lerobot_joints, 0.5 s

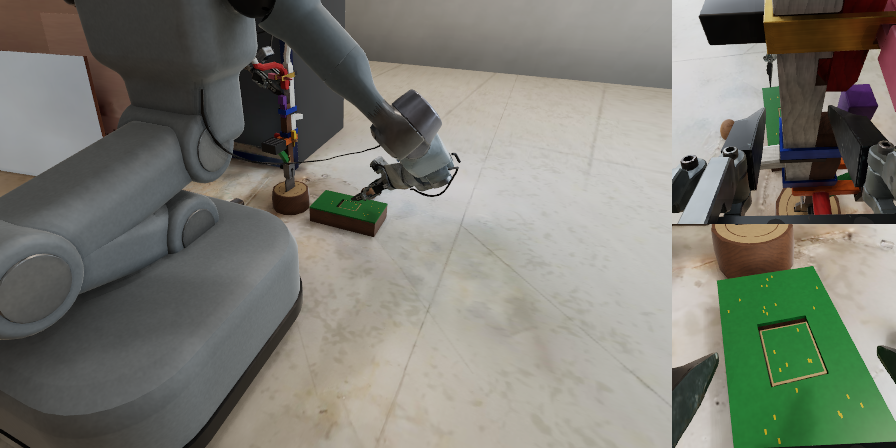R joints -53 43 -2 59 18 25 -61, 400 -261 122, 22 78 -58, 97 -23 6, 101. L joints -16 -38 71 -89 -56 -3 52, 439 15 399, -11 -86 -50, -99 13 -1, 41. Camera -670 -640 755, 76 33 -56, 40 -92 0
{"right_j1.pos": -52.5, "right_j2.pos": 43.4, "right_j3.pos": -1.8, "right_j4.pos": 58.9, "right_j5.pos": 17.7, "right_j6.pos": 24.8, "right_j7.pos": -61.0, "right_grip.pos": 100, "left_j1.pos": -16.1, "left_j2.pos": -38.5, "left_j3.pos": 71.5, "left_j4.pos": -89.0, "left_j5.pos": -56.1, "left_j6.pos": -3.0, "left_j7.pos": 52.1, "left_grip.pos": 41}

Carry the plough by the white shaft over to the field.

{"right_j1.pos": -52.5, "right_j2.pos": 43.4, "right_j3.pos": -1.8, "right_j4.pos": 58.9, "right_j5.pos": 17.7, "right_j6.pos": 24.8, "right_j7.pos": -61.0, "right_grip.pos": 100, "left_j1.pos": -15.5, "left_j2.pos": -39.3, "left_j3.pos": 71.6, "left_j4.pos": -89.2, "left_j5.pos": -55.9, "left_j6.pos": -2.9, "left_j7.pos": 50.9, "left_grip.pos": 0}
